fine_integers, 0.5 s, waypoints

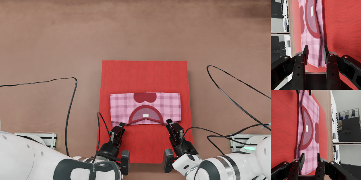R 103 -104 142, 83 34 -44, 47 0 88, 35. L 92 97 121, 80 -34 -50, -52 4 -86, 34. Camera -48 24 1033, 32 2 -95, 0 -100 -2
10321,-10384,14232,14536,17892,12575,3493,9243,9723,12071,-14630,18605,-11945,3428

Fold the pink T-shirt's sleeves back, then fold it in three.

9587,-10042,13695,14731,18073,12857,3500,9718,9183,13640,-14412,18362,-12956,3471
